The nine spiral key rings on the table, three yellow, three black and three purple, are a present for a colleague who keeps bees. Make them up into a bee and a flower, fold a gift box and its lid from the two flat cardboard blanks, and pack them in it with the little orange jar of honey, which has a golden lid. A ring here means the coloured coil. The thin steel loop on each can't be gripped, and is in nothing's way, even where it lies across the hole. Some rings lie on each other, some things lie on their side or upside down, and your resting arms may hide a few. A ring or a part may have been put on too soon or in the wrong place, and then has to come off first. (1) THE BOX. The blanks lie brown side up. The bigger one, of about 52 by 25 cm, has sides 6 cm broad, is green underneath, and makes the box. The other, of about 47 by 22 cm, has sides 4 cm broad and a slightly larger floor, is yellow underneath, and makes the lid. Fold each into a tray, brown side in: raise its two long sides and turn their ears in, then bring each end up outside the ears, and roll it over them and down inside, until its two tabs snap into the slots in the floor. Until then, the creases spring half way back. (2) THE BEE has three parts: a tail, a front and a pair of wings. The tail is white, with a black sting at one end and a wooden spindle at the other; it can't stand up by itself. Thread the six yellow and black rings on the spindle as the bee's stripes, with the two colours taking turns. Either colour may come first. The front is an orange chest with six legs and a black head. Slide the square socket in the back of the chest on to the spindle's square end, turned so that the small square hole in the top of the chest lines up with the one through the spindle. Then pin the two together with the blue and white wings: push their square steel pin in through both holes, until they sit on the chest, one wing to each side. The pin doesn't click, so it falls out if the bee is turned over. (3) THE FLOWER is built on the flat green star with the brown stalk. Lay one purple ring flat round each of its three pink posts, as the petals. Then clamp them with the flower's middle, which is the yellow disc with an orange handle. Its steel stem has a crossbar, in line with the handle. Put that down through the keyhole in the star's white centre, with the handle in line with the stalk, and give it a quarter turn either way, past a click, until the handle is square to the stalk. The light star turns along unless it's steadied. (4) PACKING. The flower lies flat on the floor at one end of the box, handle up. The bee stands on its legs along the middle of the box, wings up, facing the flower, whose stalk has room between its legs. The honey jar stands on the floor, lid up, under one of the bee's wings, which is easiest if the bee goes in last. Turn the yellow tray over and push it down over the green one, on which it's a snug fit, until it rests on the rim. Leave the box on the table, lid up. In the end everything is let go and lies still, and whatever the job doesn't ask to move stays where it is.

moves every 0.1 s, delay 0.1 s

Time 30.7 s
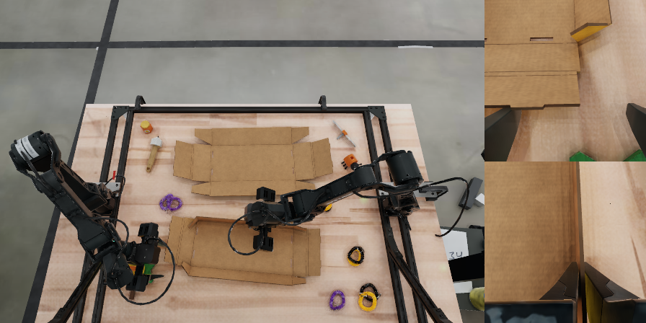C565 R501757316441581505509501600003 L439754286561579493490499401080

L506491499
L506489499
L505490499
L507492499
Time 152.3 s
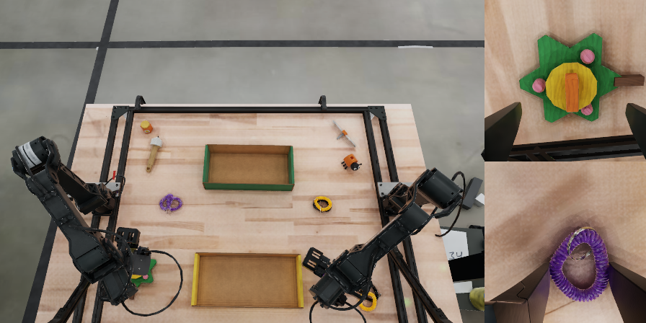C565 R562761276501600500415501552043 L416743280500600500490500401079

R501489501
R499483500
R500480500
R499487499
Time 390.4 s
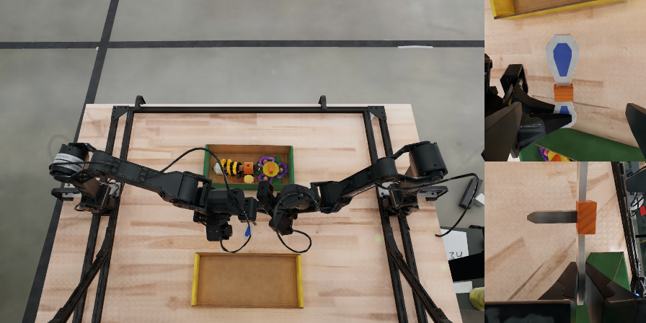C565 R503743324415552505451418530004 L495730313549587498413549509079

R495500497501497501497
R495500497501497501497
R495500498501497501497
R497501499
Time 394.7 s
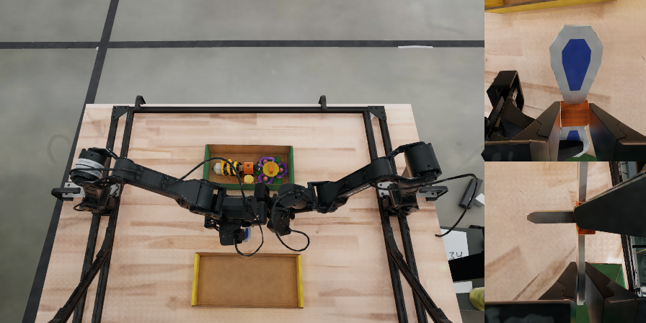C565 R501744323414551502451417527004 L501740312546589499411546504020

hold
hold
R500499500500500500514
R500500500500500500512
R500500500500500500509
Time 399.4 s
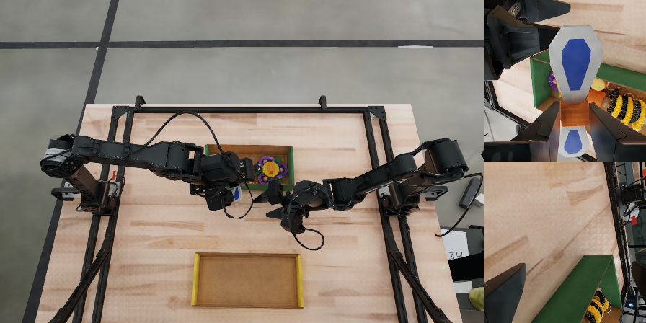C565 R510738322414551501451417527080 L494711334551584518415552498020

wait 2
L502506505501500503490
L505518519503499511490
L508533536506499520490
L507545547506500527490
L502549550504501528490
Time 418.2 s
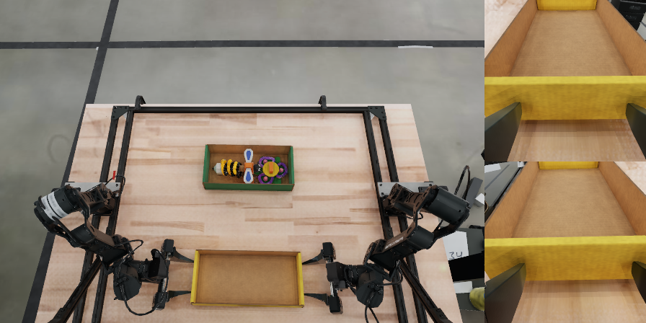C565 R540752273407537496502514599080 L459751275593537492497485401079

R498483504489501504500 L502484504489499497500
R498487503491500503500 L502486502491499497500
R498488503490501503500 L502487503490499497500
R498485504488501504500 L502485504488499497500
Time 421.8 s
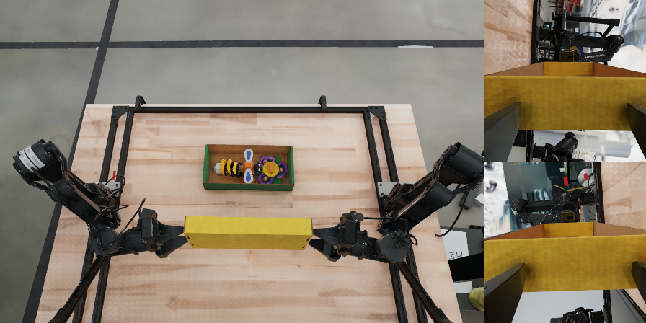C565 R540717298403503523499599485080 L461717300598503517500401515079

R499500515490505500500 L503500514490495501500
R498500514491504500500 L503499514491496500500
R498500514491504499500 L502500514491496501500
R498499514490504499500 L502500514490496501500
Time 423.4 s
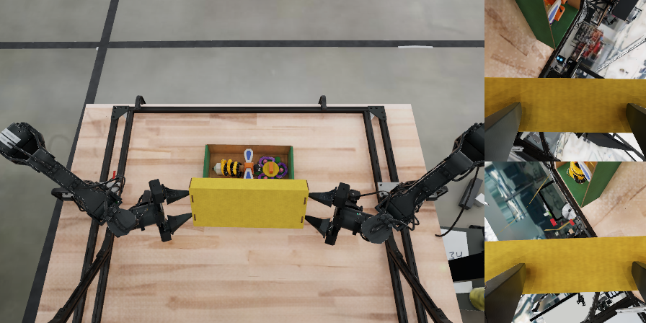C565 R541721320410522538498585447080 L461720322592521532501415553079

R498499507493500500500 L503499507493500500500
R498498507492500500500 L503498506493500500500
R498499510491501500500 L502499509492500500500
R498500513490501500500 L503499512490499501500
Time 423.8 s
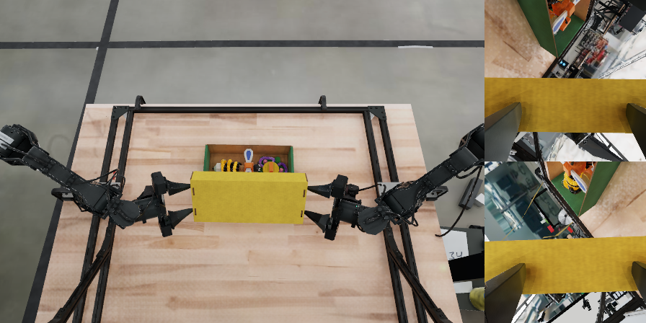C565 R541722325411527537498579439080 L461722326591527532501421562079

R498499507493500501500 L503499507493500500500
R498499507493500501500 L503498506493500500500
R498500509492500501500 L503499508492501500500
R498501512490500500500 L503499512491500500500
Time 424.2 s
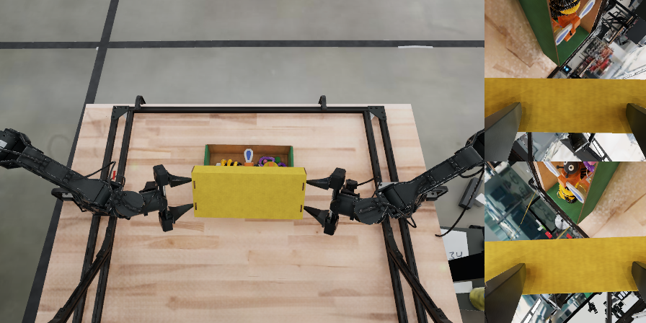C565 R541723329412532536498572431080 L461723331589532531501428569079

R498500507493500500500 L503499506493501499500
R498498507493500501500 L503498506493501499500
R498498509492500501500 L503499509492501500500
R498500512490500501500 L503499512491500500500
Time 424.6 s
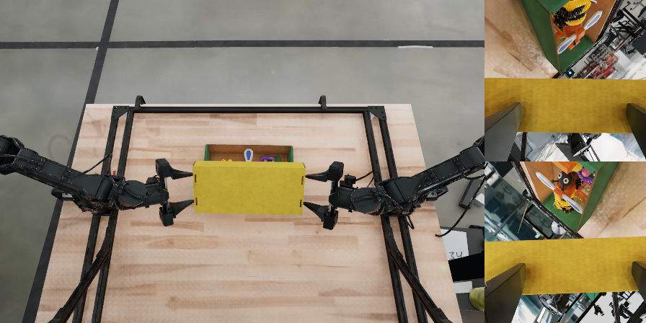C565 R541725334413536534498565424080 L461725336588537529502435576079

R498499507493499501500 L503498507494501499500
R498499508493500501500 L502499506494501499500
R498499510492500501500 L503499509492501500500
R498500512490500501500 L503499512490501500500
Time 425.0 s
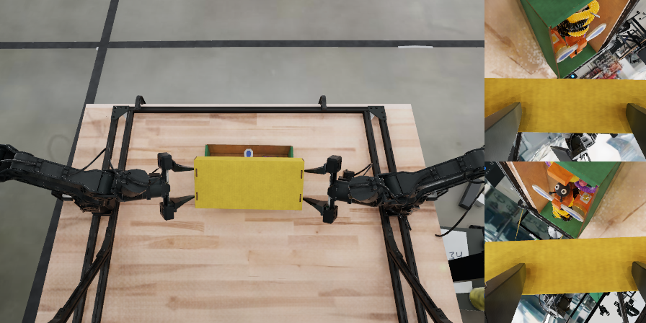C565 R541727338414541531497557418080 L461726340588541526502444583079

R498498507493499501500 L503498507493501499500
R497498507493499501500 L503499506494501499500
R498499510492500501500 L502500509493500500500
R498500513491500501500 L503500513491500500500
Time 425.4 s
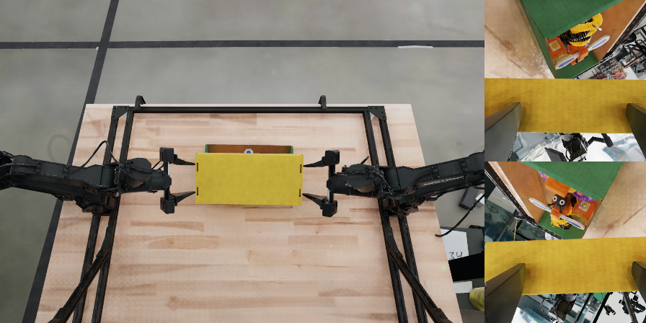C565 R541728342415545527497548412080 L461728344587544522502453588079

R498499507494499501500 L503499507493501500500
R498499508493499501500 L503499508494501499500
R498500510492499501500 L503499510493501499500
R498500512490499502500 L503500512491501500500
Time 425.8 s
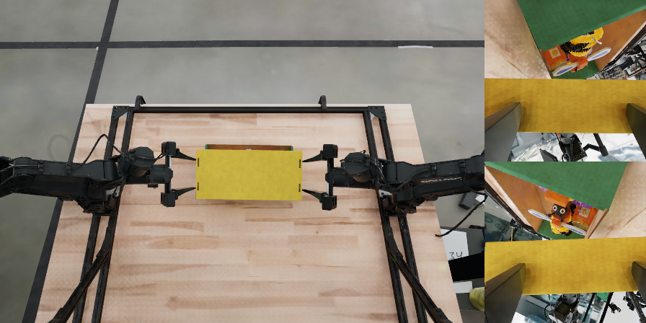C565 R541730346415548522497538407080 L462729348586547517502463593079

R498499507494499501500 L503498508494501499500
R497499507494499501500 L503499507494501499500
R497499509493500501500 L503501509493501500500
R498499511492500501500 L503500511492501500500
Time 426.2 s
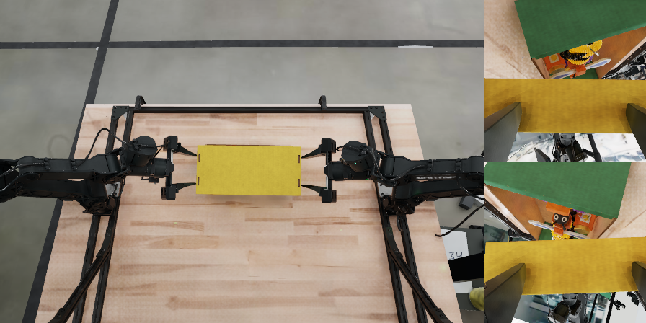C565 R542732350416551517497528404080 L462731352586550512502473596079

R498498509494499502500 L503499509494501499500
R497499508494499502500 L503498508495501499500
R497498507494499502500 L503498508495501499500
R498498507495499502500 L503498508495501499500
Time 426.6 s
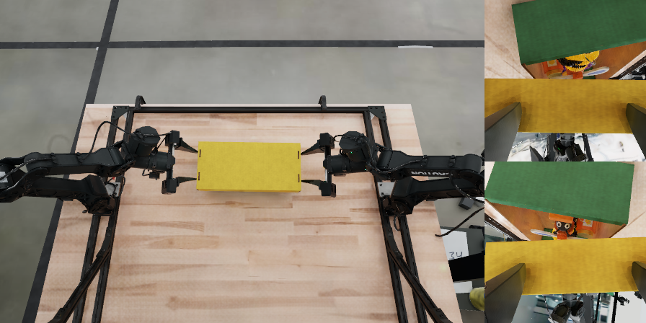C565 R542733354416552513497518402080 L462732355585552508502482598079

R498498507495499502500 L503498506495501498500
R498498506496499502500 L503498506496501498500
R497497505496499501500 L503498505497501499500
R497497504497500501500 L503497504498501499500
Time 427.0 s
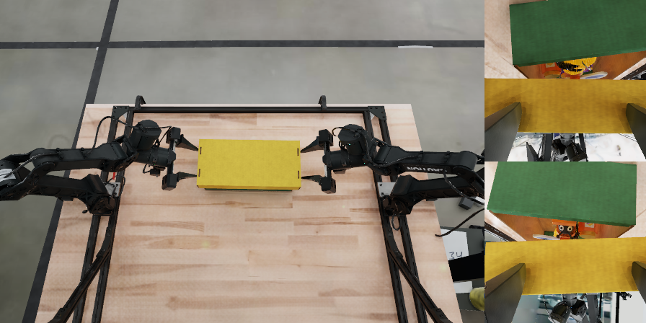C565 R542734356416553509497512401080 L462733358585552504502489599079

R497497504498500502500 L502497504498501499500
R498498504497499502500 L503497504498501498500
R498497504497499502500 L503497505497501498500
R498497504497499501500 L503497505497501499500
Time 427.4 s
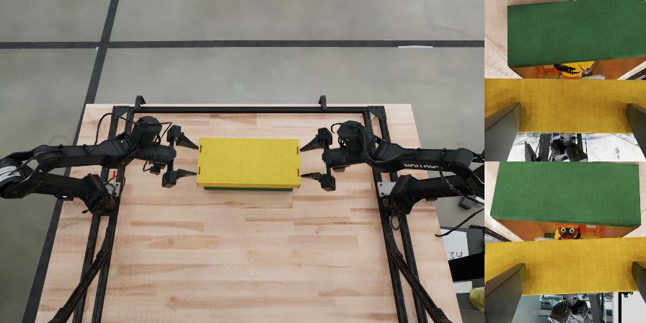C565 R542734358415553507497507400080 L462733359585552502502493600079

R497497505498500501500 L503497504498501499500
R497497505498500502500 L503498504498500499500
R497497504497499502500 L503498504498501499500
R498497505497499502500 L503497505497501498500
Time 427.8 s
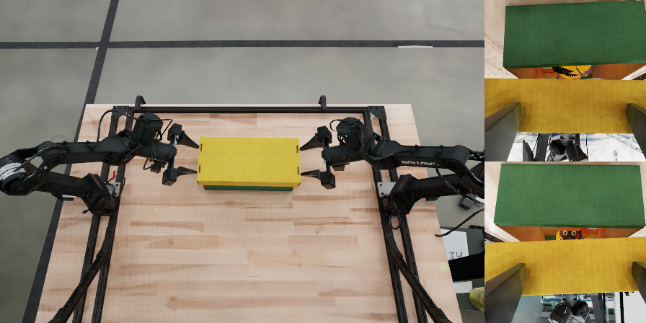C565 R542735359415553504497503400080 L462734361585553499502498600079

R497496505497499502500 L503497505497501498500
R497497505 L503497505
R497496503 L503497502
R498496501 L503496501
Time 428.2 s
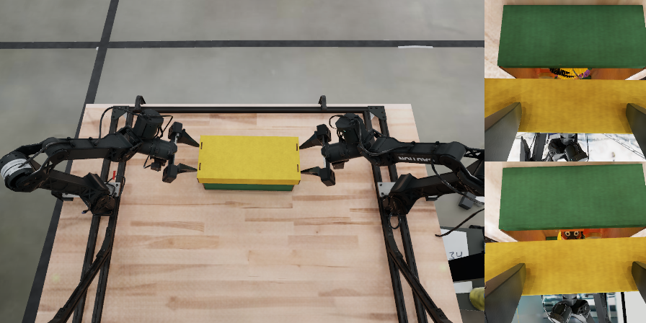C565 R542736361415553502497499400080 L462735362585552497502501600079

R497495500 L503495500
R497495500 L503495500
R497495500 L503495500
R497495501 L503495500
R497495501 L503496500
R497495500 L503496500
R498495500 L503496500
R498495501 L503496500
R497495501 L503496500
R497495500 L503496500
R497496500 L503496500
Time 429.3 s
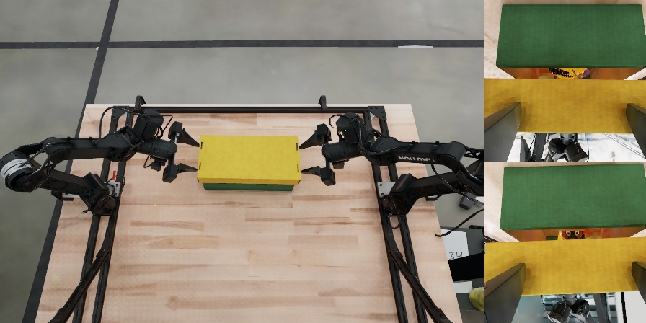C565 R542735361415553502497499400080 L462735362585552497502501600079

R497495500 L503496500
R497499500499500501500 L502501500499501499500
R496504500 L502505500
R497506499 L502507500
R497505500 L503505500
R497505501 L503505500
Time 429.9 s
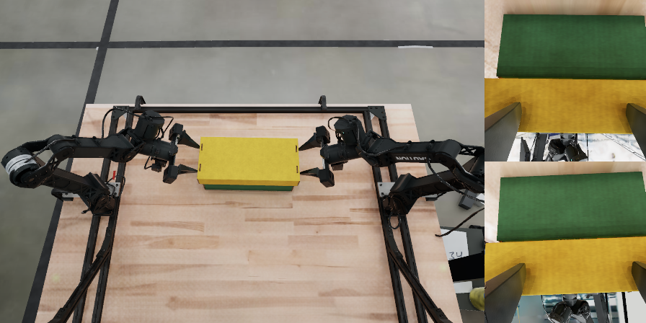C565 R542739360415553502496498400080 L462739362585552496503503600079

R497506501 L503505500
R497504501 L503505500
R497503501 L503504500
R497502501 L503503500
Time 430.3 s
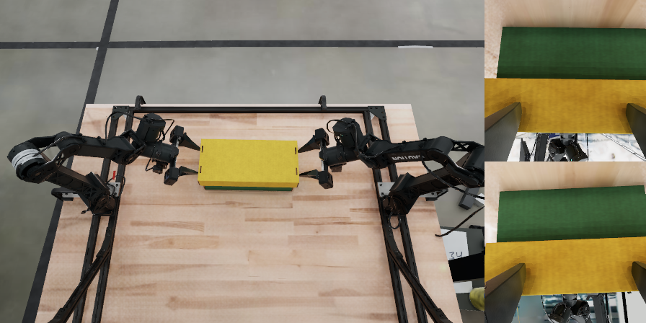C565 R542742360416553502496497400080 L462741362585552496503503600079

R497502500 L503503500
R498501501 L503502500
R497501501 L503501501
R497501501 L503501501
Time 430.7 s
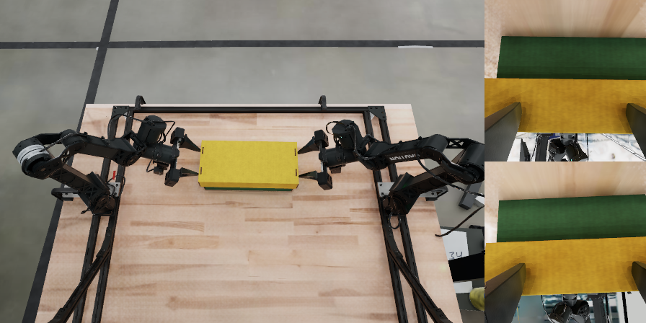C565 R542745360415553502496497400080 L462744362585552496503503600079

R498501500 L503501500
R497501501 L503502500
R497499501 L503500501
R497499501 L503500501
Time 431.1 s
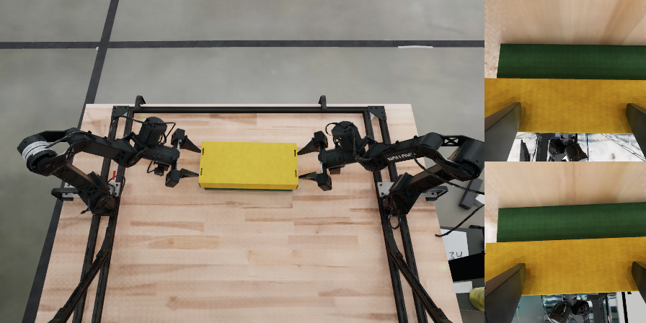C565 R542746360415553502496497400080 L462746362585552496503503600079

R497500501 L503500501
R497500501 L503501500
R497500501 L503501500
R497501501 L502501500
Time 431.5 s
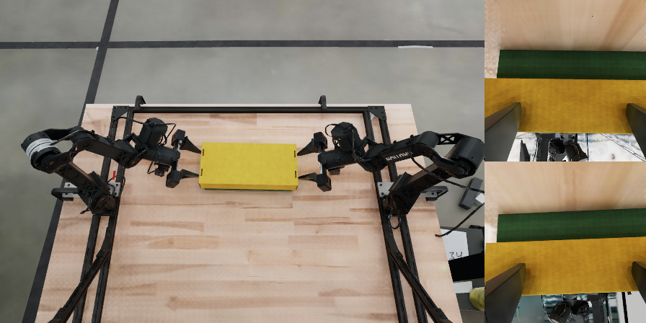C565 R542748360415553502496497400080 L462747362585552496503503600079

R497500501 L502501501
R497498501 L503499501
R497497501 L503497500
R497497501 L503497500
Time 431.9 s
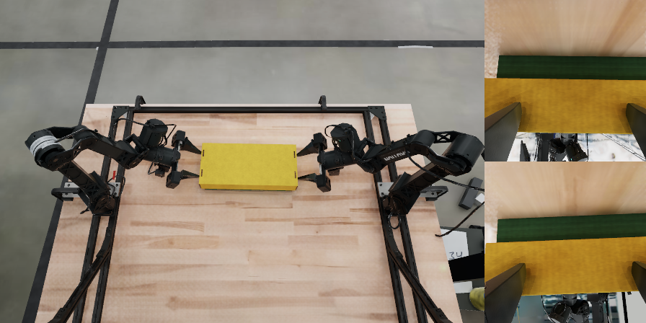C565 R542749360415553502496498400080 L462748362586552496503503600079

R497496501 L503497500
R498496501 L503497500
R497496501 L503497500
R497497501 L503497500
R497496501 L503497500
R497496501 L503497500
R497496501 L503497500
R497496501 L503497500
R497496501 L503497500
R497496501 L503497500
R501498501 L499499500
R504499501 L496500500
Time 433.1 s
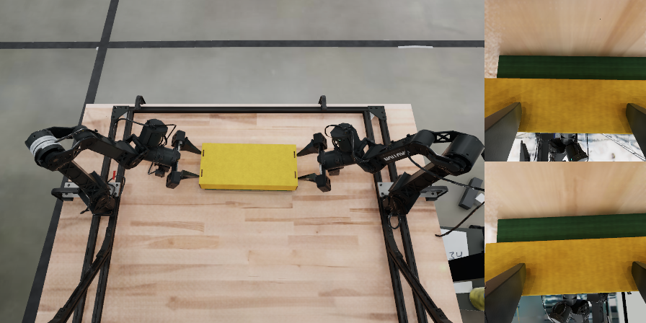C565 R542749360415553502496498400080 L462748362586551497503502600079

R507495500 L493495501
R509491499 L491491500
R510489499 L490489500
R507492499 L493492499
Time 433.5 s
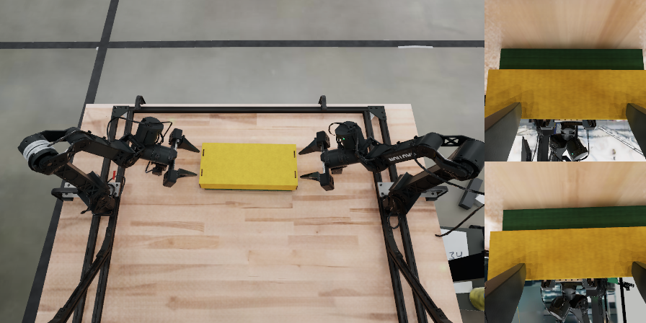C565 R544745361414551502497498400080 L459744363587550496503502600079

R504490499 L496491499
R502487499 L498488500
R502485500 L498485500
R502485500 L497486500
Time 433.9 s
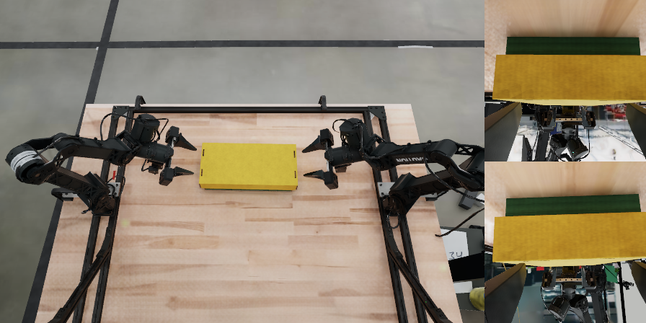C565 R546741360414551502497498400080 L458740363587550496503502600079

R502485500 L498485500
R502485500 L498485500
R502485500 L498485500
R502486499 L498487500
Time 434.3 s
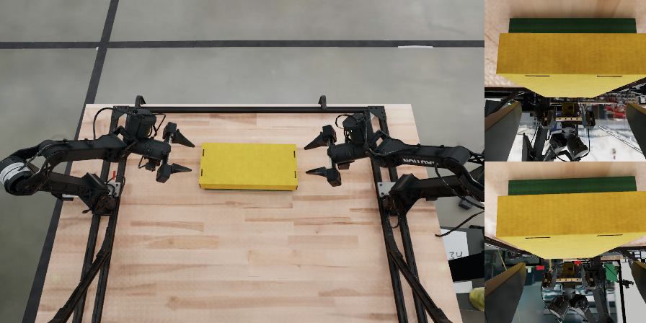C565 R546735361414551502497498400080 L457734363587550496503502600079

R501492500 L499493500
hold
hold
hold
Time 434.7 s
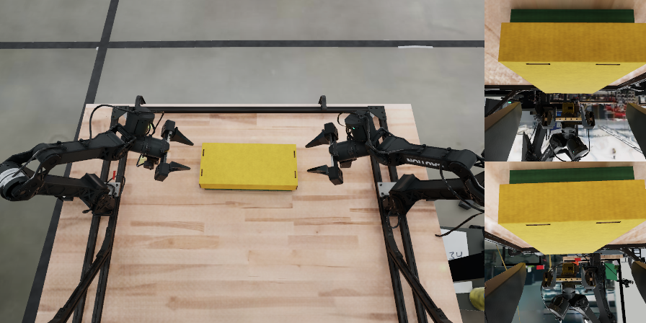C565 R547733361414551502497498400080 L457732363587550496503502600079

hold
hold
hold
hold
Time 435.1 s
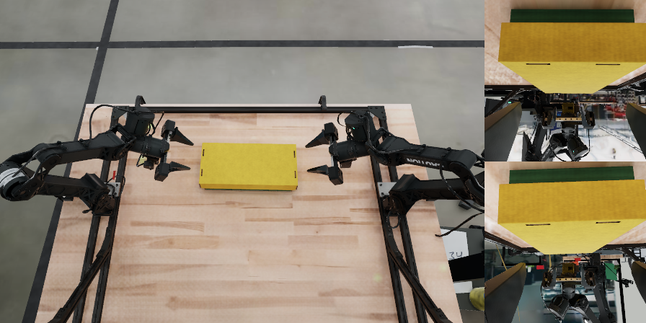C565 R547733360414551502497498400080 L457732363587550496503502600079

hold
hold
hold
hold
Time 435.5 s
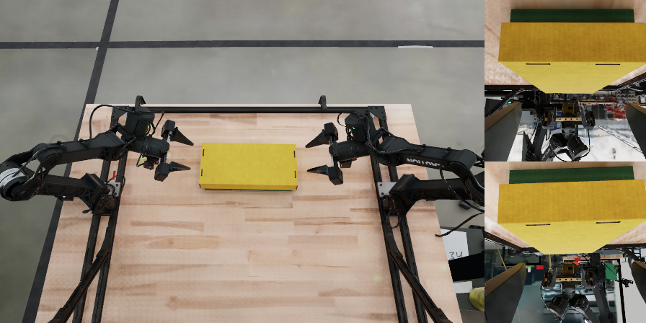C565 R547733360414551502497498400080 L457732363587550496503502600079

hold
hold
hold
hold
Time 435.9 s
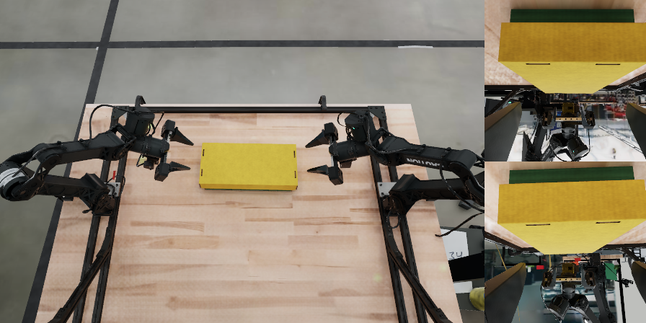C565 R547733360414551502497498400080 L457732363587550496503502600079

done
